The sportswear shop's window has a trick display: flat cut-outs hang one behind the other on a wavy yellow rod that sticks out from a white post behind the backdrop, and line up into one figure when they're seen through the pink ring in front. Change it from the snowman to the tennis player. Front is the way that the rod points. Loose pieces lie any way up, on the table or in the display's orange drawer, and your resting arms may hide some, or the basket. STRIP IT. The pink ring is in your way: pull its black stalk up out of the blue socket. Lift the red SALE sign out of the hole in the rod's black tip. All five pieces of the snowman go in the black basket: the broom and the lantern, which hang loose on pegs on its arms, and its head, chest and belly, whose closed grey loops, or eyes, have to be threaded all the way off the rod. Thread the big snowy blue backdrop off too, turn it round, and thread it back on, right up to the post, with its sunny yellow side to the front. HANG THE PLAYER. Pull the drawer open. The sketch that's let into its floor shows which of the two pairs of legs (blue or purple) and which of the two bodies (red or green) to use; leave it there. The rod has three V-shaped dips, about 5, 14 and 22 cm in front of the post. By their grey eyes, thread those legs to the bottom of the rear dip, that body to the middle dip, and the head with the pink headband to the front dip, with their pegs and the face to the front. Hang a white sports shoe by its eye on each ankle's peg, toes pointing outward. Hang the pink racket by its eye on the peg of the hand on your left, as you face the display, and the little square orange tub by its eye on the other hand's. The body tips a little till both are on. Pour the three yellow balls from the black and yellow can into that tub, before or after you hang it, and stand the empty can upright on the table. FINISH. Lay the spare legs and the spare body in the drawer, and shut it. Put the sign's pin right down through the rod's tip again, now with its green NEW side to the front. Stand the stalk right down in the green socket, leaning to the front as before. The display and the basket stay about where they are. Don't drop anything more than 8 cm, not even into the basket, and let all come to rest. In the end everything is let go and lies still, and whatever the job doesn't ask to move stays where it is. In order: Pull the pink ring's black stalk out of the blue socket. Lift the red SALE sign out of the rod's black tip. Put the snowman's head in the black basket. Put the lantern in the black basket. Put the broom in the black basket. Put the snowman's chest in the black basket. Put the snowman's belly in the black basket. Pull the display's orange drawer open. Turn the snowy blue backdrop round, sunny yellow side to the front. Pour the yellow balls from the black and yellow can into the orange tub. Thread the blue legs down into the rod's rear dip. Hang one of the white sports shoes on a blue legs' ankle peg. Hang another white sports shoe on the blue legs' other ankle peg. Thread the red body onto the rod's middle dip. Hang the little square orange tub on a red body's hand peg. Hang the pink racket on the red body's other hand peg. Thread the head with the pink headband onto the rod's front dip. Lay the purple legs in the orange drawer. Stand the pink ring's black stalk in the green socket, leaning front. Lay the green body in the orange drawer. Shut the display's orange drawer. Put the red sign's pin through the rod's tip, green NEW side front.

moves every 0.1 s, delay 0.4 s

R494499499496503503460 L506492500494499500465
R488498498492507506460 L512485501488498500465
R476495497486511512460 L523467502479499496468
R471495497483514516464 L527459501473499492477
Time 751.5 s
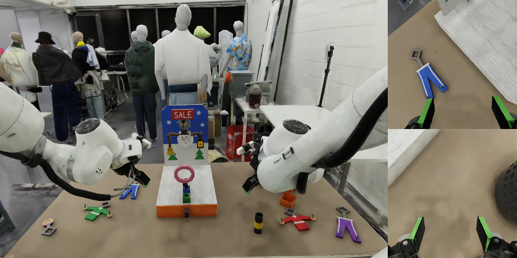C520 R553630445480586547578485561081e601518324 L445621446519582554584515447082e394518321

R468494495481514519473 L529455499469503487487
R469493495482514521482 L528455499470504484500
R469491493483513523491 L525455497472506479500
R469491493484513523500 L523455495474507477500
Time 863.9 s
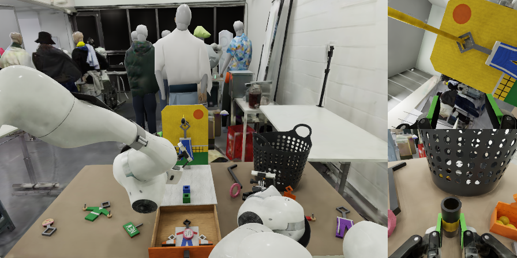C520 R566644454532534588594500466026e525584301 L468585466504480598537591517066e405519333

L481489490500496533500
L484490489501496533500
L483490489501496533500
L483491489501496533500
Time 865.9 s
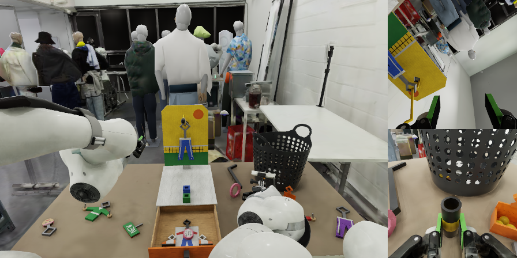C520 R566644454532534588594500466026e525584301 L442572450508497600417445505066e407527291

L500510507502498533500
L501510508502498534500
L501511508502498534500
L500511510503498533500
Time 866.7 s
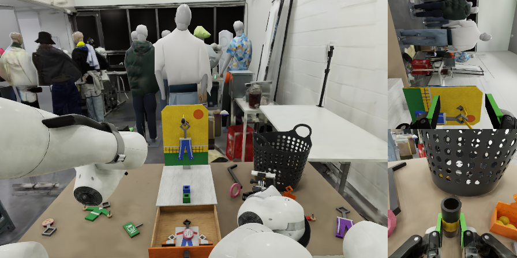C520 R566644454532534588594500466026e525584301 L440579454503499600502400499066e423531293

L500516516503497533500
L499514516504496532500
L498514516505496533500
L496515516506495533500e532518518
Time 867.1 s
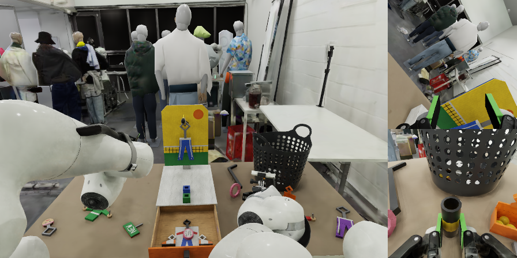C520 R566644454532534588594500466026e525584301 L440585459501496600550413496066e432532298

L496516516507494532500e534523518
L496515516507494531500
L496515516507494531500
L497511512505495523500e543551506
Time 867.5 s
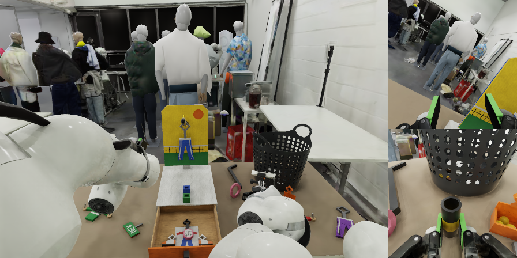C520 R566644454532534588594500466026e525584301 L439591465499490600585448496066e444538305

L498508509503496515500e536551501
L502504504501499507500
L501502501
L498499500
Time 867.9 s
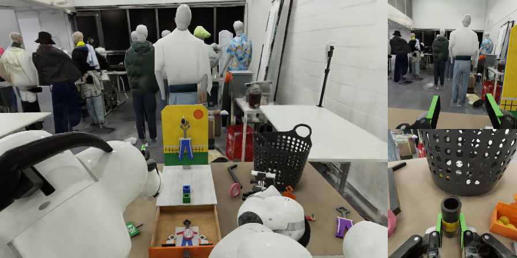C520 R566644454532534588594500466026e525584301 L436597471497481598600490501066e458549311

hold
hold
hold
hold
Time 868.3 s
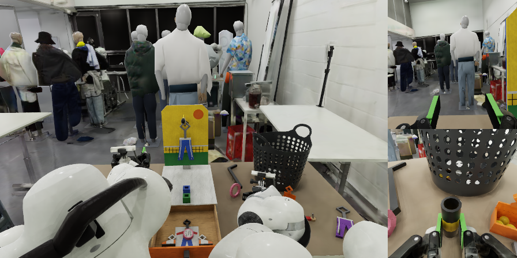C520 R566644454532534588594500466026e525584301 L437598473497479598600500503066e466561311

hold
hold
hold
L496496497505497497500
L492492494509495494500
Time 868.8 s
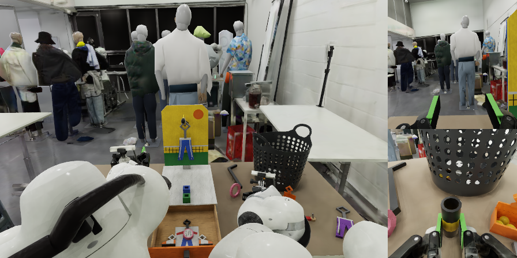C520 R566644454532534588594500466026e525584301 L436598473497479598600500503066e466561311

L486487489516492489500e517542488
L482483485520491485500e518549487
L473479484523496483500
L466477485523502482500
L453476492517512489500
L470489500507512497500
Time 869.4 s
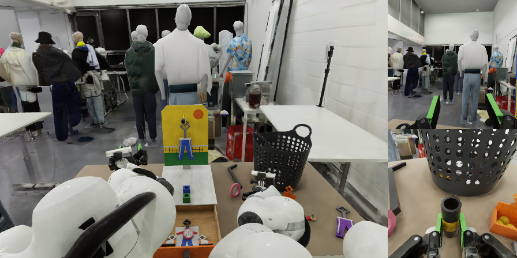C520 R566644454532534588594500466026e525584301 L432593470486464592599487510066e469567310

L466493502504519500500
L460498506497520505500
L442508512489520515500e508539571
L444523519482507518500e504533564
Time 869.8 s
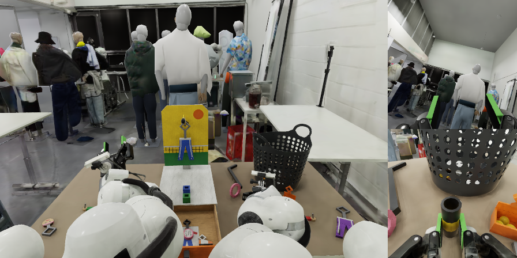C520 R566644454532534588594500466026e525584301 L420584464480444580594466500066e473578311

L460528521481495519500
L480526514483486516500
L486522507485483514500
L489517505489486509500e501492490
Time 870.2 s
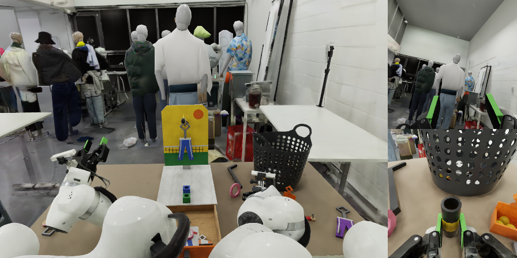C520 R566644454532534588594500466026e525584301 L399585466510451587595478477066e476589329

L491510506493491506500e499487499
L493502505498495503500
L496500503
L500500501
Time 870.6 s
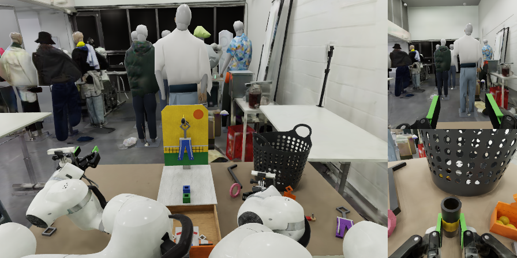C520 R566644454532534588594500466026e525584301 L388597471502475597600496497066e476595336

hold
hold
R500500500500500500523
R500499501500500500523
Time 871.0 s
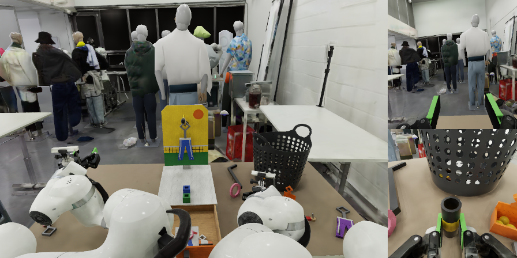C520 R566644454532534588594500466026e525584301 L386598473497479598600500503066e476592336

R496488493499500500523
R493477485499500500516
R475473474494499503508
R459477468490497505500
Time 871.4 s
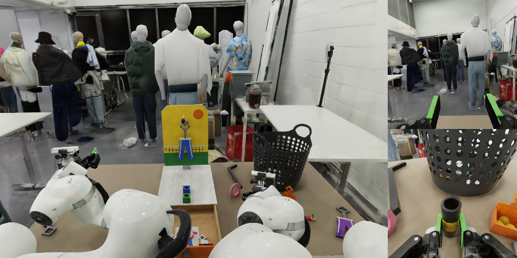C520 R566644454532534588594500466030e526583300 L386598473497478598600500504066e476592336

R445481469484495506500
R443482472481494506500
R440484473478493506500
R440484473477493505500
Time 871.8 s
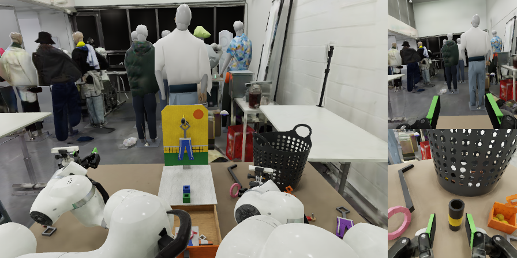C520 R562637450531536588594501467049e530574295 L386598473496478598600500504066e476592336

R439486471475493504500
R439487470474492503500
R440491468473492503500
R441494466473492504500
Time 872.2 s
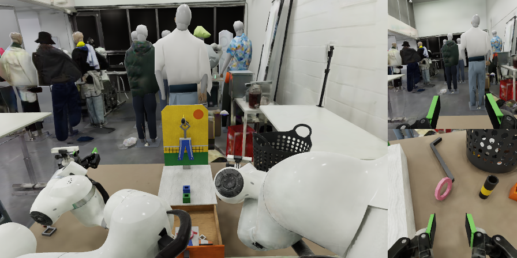C520 R537630437518561578597502475049e556541292 L386598473496478598600500504066e476592336

R442503462474492504500
R444509461474492504500
R454516465478493501500
R473510482487496500500
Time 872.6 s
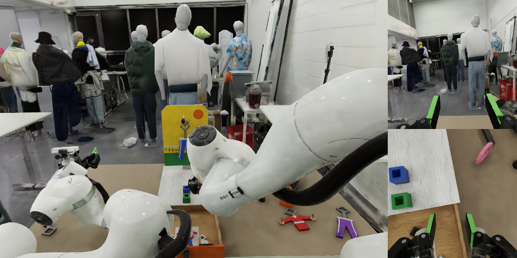C520 R509625423505588547599501488049e577523312 L386598473496478598600500504066e476592336

R473513483488497499500
R475512480489496498500
R475511480490496497500
R493504500496499498500
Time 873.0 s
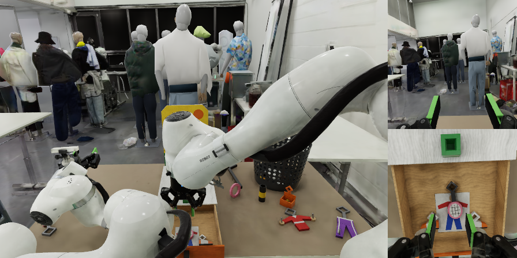C520 R488629407498599515600502499049e584521341 L386598473496478598600500504066e476592336

hold
hold
hold
hold
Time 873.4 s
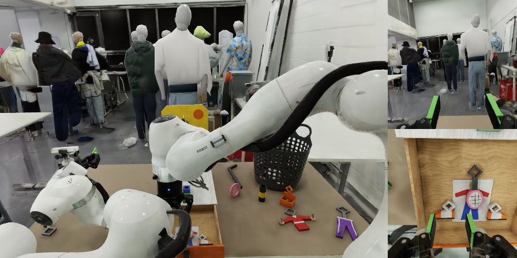C520 R480634401499600499600501503049e586528364 L386598473496478598600500504066e476592336

hold
hold
hold
hold
R500511500500500500490
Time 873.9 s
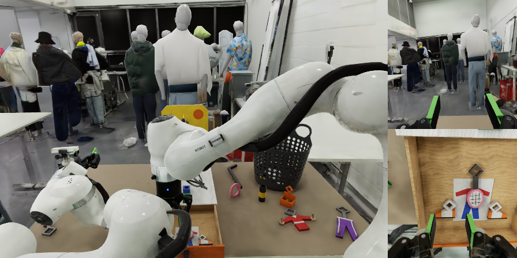C520 R480634401500600499600500503049e586529365 L386598473496478598600500504066e476592336

R500523500500499500490
R498528500499499501492
R498523501
R499516502
R499515499
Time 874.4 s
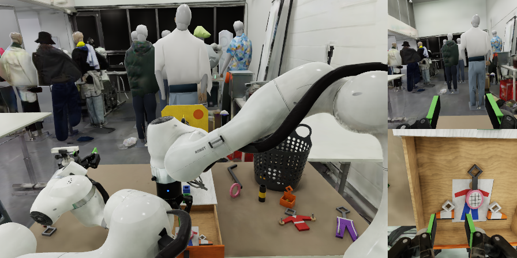C520 R480636401501600500600499504043e585529365 L386598473496478598600500504066e476592336

R498510499
R499504500
hold
hold
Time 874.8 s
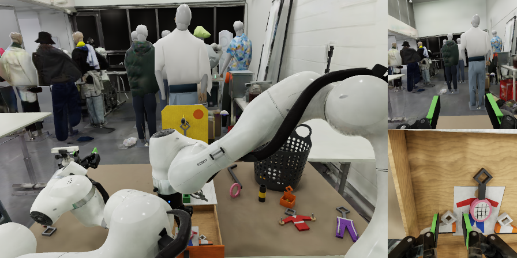C520 R480645401500600499600500504039e584532369 L386598473496478598600500504066e476592336

hold
R499499500500500500460
R499499500500500500460
R500500501500500500463
R500500500500500500472
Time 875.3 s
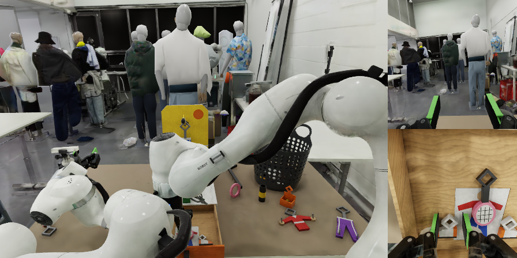C520 R480647401500600499600500504039e583533370 L386598473496478598600500504066e476592336

R500500500500500500474
R500500500500500500474
R500488500500500500474
R500476500
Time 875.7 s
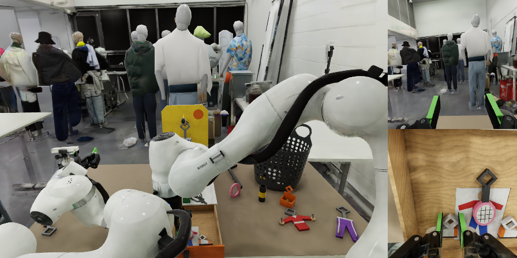C520 R479647401500600499600500504026e583533370 L386598473496478598600500504066e476592336

R500464502
R501462502501501500490
R499472519509503501490
R498481535517504501490
R498487550525499499490
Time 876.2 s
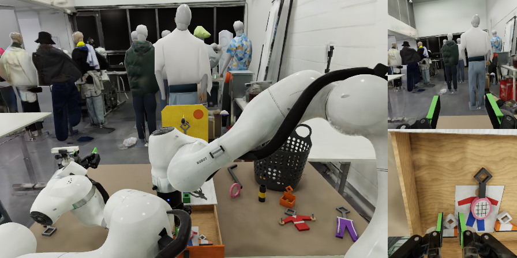C520 R479641401500600500600500504026e584531368 L386598473496478598600500504066e476592336

R499488558529494497490
R499485565532496500490e490497488
R499486564532498504490e492498491
R501486563532503508490
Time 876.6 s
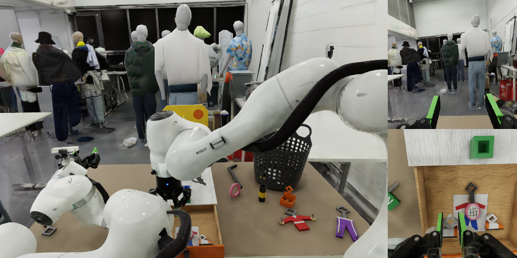C520 R479630411500599517600500501026e584527360 L386598473496478598600500504066e476592336

R502486562531507512490
R502486559530500510490
R503486556531494505490
R505488545532491501490
